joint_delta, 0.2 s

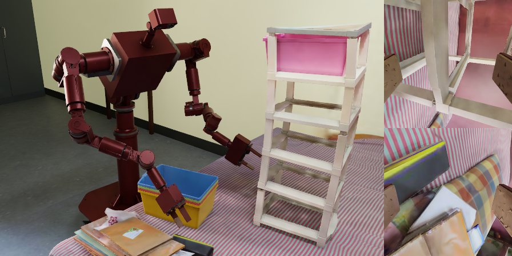R joints -11 76 23 -58 1 37 -18, 591 -223 164, 72 10 -69, 70 -9 71, 74. L joints 29 98 -51 -68 -124 -59 14, 552 272 256, 88 28 -39, 37 12 92, 74. Camera 1510 -999 1000, -70 63 -34, 67 75 0

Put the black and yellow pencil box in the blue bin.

R499501500505498497500500 L500500500500500500500501
